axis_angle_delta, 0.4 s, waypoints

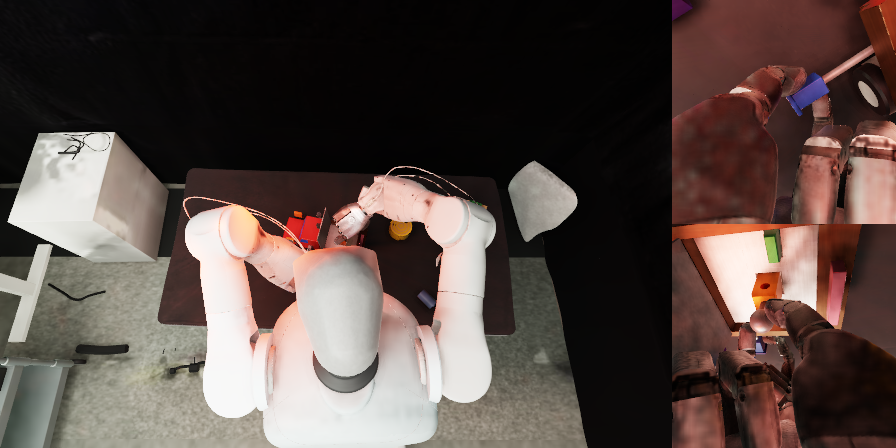R 414 -25 114, 10 23 -97, 33 -93 -18, 17, tips -49 -80 194, -48 -106 196, -28 -77 96, -8 -81 90, 9 -89 81. L 314 51 45, 52 16 -84, 3 -98 -17, 13, tips -47 83 191, -49 107 193, -29 79 95, -10 81 92, 9 88 82. Camera -14 21 1248, 38 -2 -92, -5 -100 0

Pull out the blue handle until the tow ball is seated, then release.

right position: 0.0 0.0 -1.0; gripper: 0.0; thumb: 0.0 0.0 0.0
left gripper: 0.0; thumb: 0.0 0.0 0.0
